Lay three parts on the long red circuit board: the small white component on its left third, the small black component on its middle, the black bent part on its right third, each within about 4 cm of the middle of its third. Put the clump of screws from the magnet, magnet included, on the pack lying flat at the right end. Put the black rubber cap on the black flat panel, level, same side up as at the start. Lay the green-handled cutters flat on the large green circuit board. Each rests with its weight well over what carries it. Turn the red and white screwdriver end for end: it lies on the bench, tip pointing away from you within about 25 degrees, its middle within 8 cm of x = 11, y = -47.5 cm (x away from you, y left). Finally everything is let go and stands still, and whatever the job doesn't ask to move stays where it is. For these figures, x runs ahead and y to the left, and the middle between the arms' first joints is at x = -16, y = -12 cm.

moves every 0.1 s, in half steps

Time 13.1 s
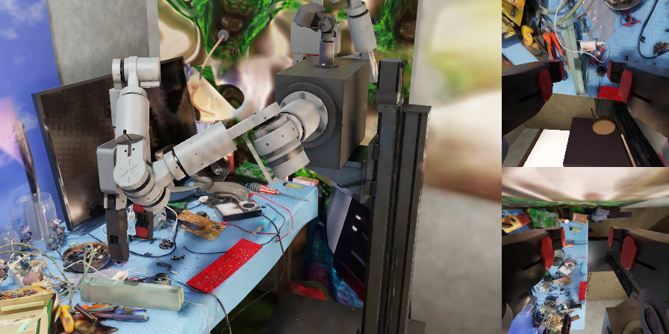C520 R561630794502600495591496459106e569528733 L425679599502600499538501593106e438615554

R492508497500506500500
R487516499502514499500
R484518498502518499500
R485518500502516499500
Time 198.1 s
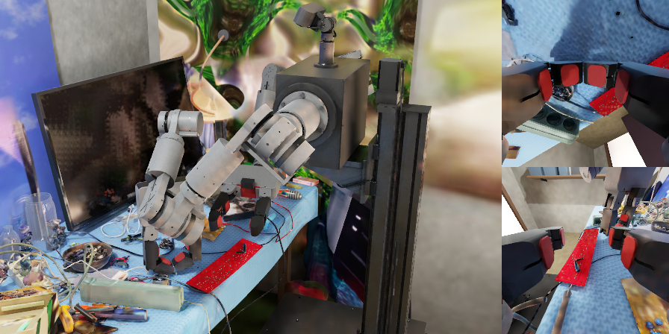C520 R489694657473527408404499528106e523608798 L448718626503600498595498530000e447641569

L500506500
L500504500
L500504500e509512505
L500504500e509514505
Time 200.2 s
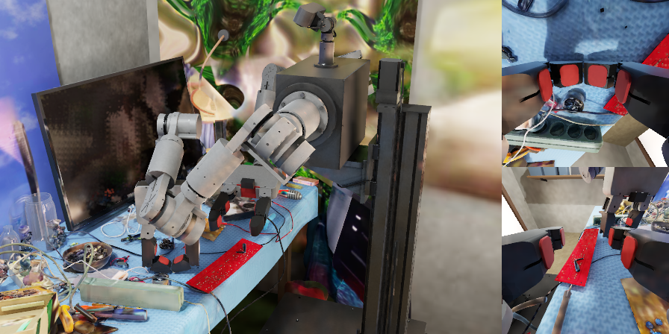C520 R489694657473527408404499528106e523608798 L446720629502600498600497497000e447641571

L499500507502544499500
L501500502500550500500
L501500502502552499500
L500500500502552499500e503502501
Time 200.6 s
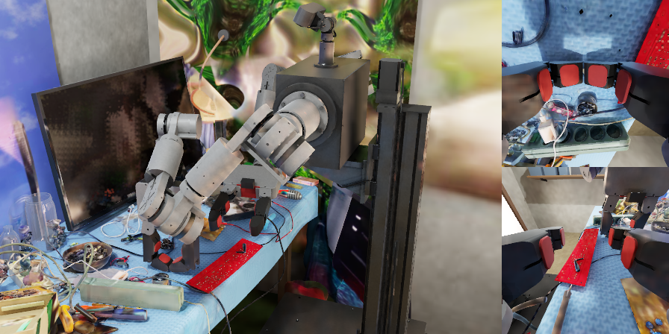C520 R489694657473527408404499528106e523608798 L446720630502600499590497457000e446640571

L499500498501552497500e504508505
L500500500499552498500
L500500500500552500500
L500500500502554499500
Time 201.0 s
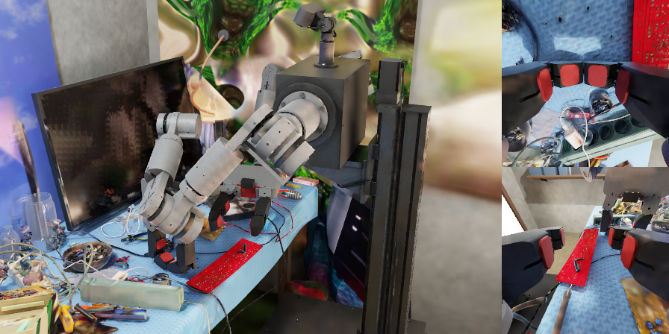C520 R489694657473527408404499528106e523608798 L446720630502600498567497426000e446640571

L500498500502552499500e504506498
L500498500502552499500e506510504
L502502499501530497500
L500500500500506500500
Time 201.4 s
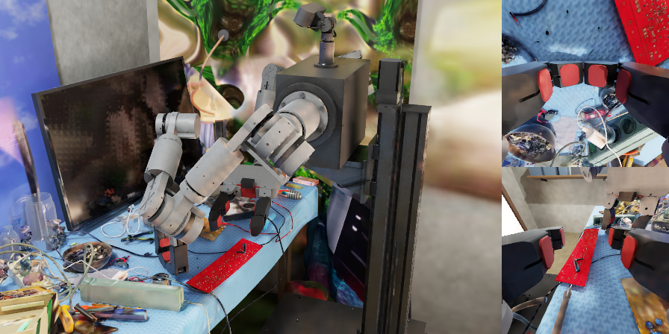C520 R489694657473527408404499528106e523608798 L445720629503600498543497410000e446640571

L500492500
L500484500
L499478498
L500472500e501498513
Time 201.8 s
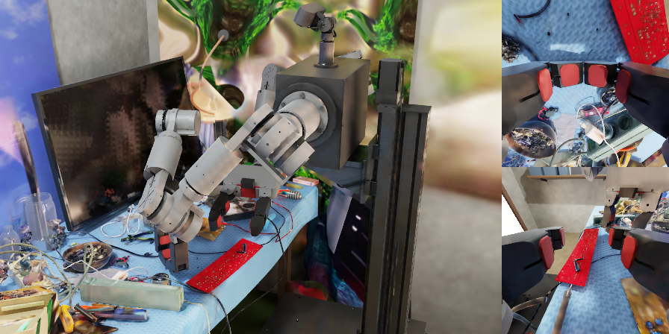C520 R489694657473527408404499528106e523608798 L446718629503600498544497410000e446639571

L500470500e499498513
L499472498
L497472497
L497470499501500502500
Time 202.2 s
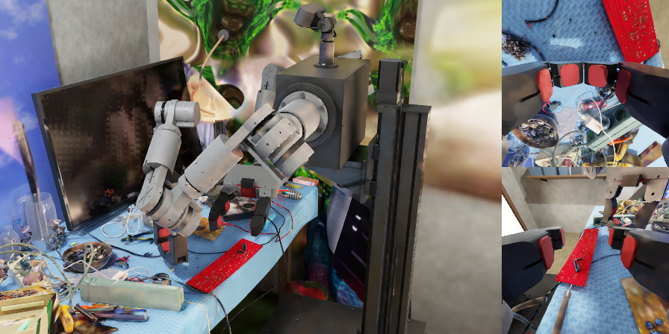C520 R489694657473527408404499528106e523608798 L445712629503600498544497410000e445638574

L496470500
L497472499e486472493
L497478499e485472489
L491486495503500501500
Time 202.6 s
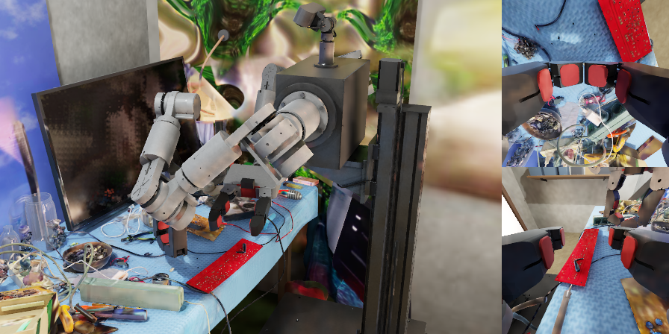C520 R489694657473527408404499528106e523608798 L445706629502600499543498410000e442633574

L486490493
L486490493
L487492495
L487492495
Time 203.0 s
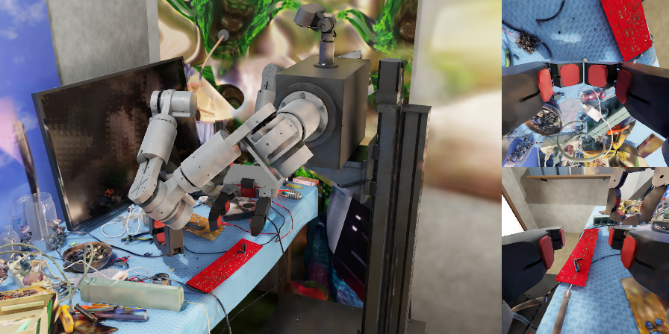C520 R489694657473527408404499528106e523608798 L442704628501600500544499410000e441631572

L489492494e492480486
L491494495e491480484
L491494495
L492496497
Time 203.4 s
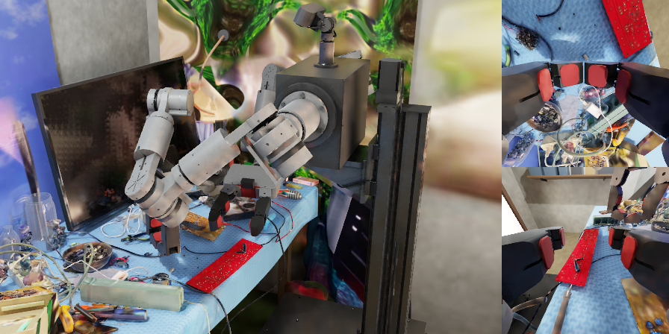C520 R489694657473527408404499528106e523608798 L440703626501600500544499410000e440628570

L492496497
L494496496
L495496498
L495496498
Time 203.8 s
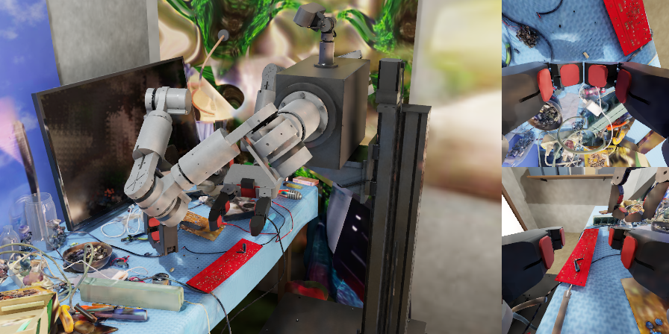C520 R489694657473527408404499528106e523608798 L439702626501600500544499410000e440628569

L495496498
L497498497
L497498497
L495498498501500502500e496490491
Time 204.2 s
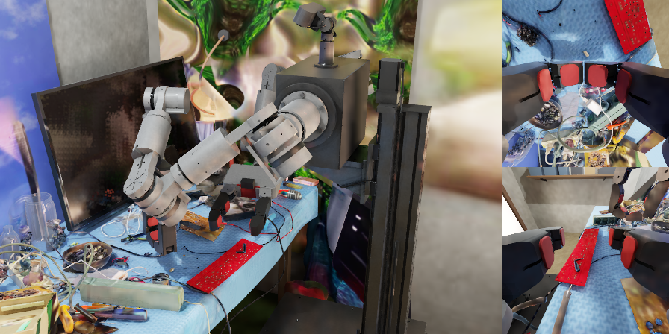C520 R489694657473527408404499528106e523608798 L438702626501600500544499410000e440627569

L495498498e495490489
L497496497
L497496497
L497498497
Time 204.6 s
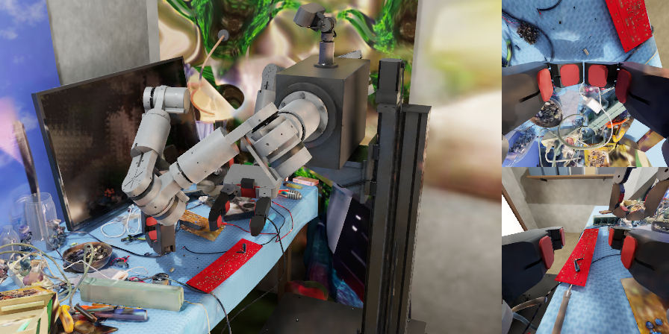C520 R489694657473527408404499528106e523608798 L437701625501600500544500410000e439626567

L497498499
L496496500
L495496498
hold
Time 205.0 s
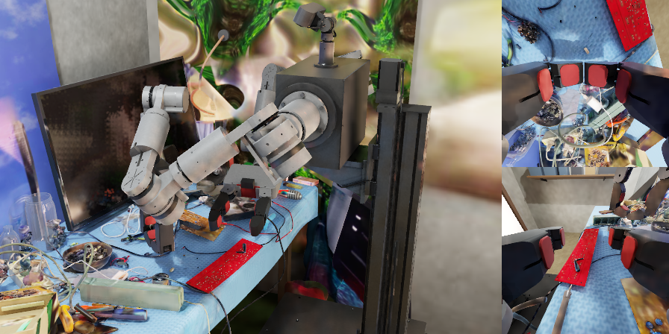C520 R489694657473527408404499528106e523608798 L436700625500600500544500410000e439625567

hold
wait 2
L497490497500492500500
L491480493500482500500
L487476490500480500500
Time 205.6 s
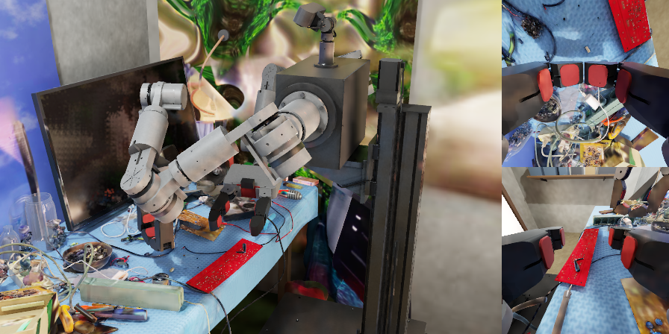C520 R489694657473527408404499528106e523608798 L435698624501600501550500413000e439624567

L491482495500486500500
R489500494 L495488498500490500500
R478500488500502500500 L496490495500492500500e495482489
R474500485 L496490495500492500500e495480487
